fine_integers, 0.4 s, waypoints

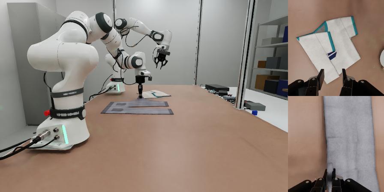R 255 135 53, 2 -1 -100, 0 -100 1, 12. L 414 474 273, -26 0 -97, -97 -2 26, 39. Camera 331 -1159 340, -4 98 -21, 100 4 0
25452,13520,5344,31311,55,347,1199,41377,47372,27346,21011,-20644,-2747,3946

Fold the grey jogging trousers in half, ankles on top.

25114,5112,15349,33524,-330,131,0,41375,47376,27336,21012,-20644,-2749,3970
